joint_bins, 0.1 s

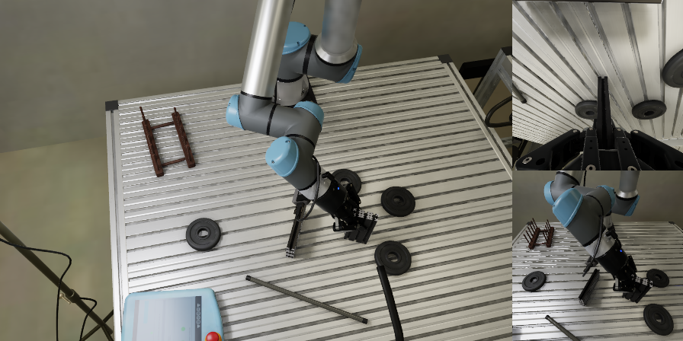R joints 59 -76 126 -137 -45 -94, 548 50 93, 33 62 -71, -88 48 1, 21. Camera 997 -316 1126, -53 12 -84, 22 98 0

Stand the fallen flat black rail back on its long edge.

128 128 128 127 128 128 28
